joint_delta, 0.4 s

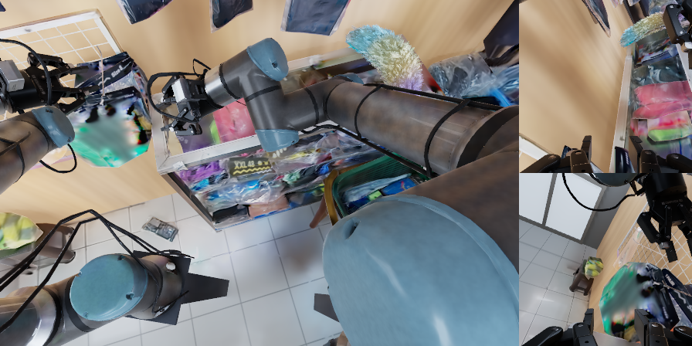R joints 120 -70 108 -158 -39 96, 373 299 227, -12 83 -54, 82 39 42, 47. L joints 122 -93 132 -165 -141 -96, 431 486 273, 72 -47 -51, -69 -51 -52, 43. Camera 37 1 757, 38 9 -92, 14 -99 -4

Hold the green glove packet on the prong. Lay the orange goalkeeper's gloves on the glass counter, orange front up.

R523551462449515575499 L531542496474448471501
